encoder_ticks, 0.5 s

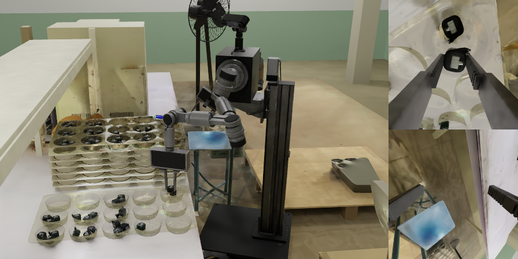R joints 95 -40 -98 -129 36 87 -55, 394 -408 58, 55 -1 -84, 84 -2 55, 92. L joints -19 -24 34 -130 -74 83 72, 256 613 63, -1 0 -100, -100 3 1, 30. Torso joints 652. Base. Head 59 43. Camera -263 2159 921, 24 -91 -34, -97 -26 0
3133,1588,930,575,2461,3035,1424,92,1836,1778,2431,567,1210,2988,2864,30,652,0,0,2048,2723,2538

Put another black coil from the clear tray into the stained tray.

3133,1588,930,575,2461,3035,1424,92,1742,1815,2187,569,1005,3259,2902,0,652,0,0,2048,2723,2538
